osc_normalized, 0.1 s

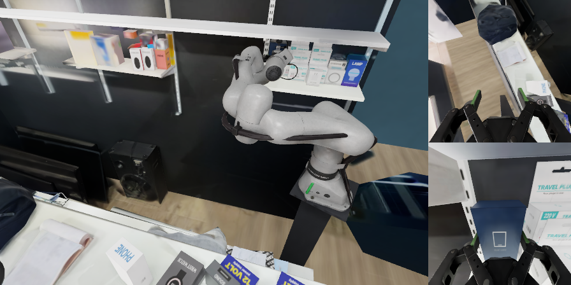R 463 -915 367, 37 -92 -10, -93 -38 1, 91. L 354 533 394, 51 -2 -86, 1 -100 2, 91. Camera -55 363 814, 47 -62 -63, -80 -60 0

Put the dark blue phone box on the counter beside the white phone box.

[0.001, -0.003, 0.000, 0.000, 0.000, 0.000, -1.00, 0.000, 0.000, 0.000, 0.000, 0.000, 0.000, -1.00]
